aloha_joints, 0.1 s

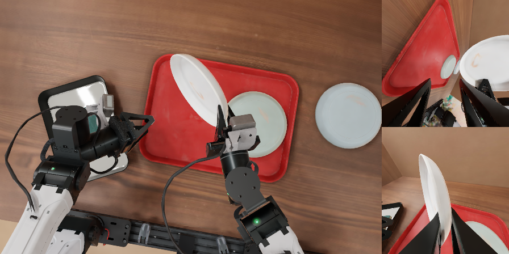R joints 41 79 34 28 20 11, 343 -22 206, 90 34 -27, 33 -94 -9, 13. L joints 1 70 29 -9 43 -60, 286 145 123, 49 -68 -55, 46 -33 82, 52. Camera 260 31 842, 6 1 -100, 18 -98 0
[0.024, 1.224, 0.505, -0.152, 0.756, -1.046, 0.54, 0.724, 1.374, 0.598, 0.485, 0.346, 0.189, 0.14]

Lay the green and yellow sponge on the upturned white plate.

[0.118, 1.269, 0.789, -0.638, 0.622, -0.628, 0.62, 0.820, 1.478, 0.589, 0.626, 0.502, -0.412, 0.00]
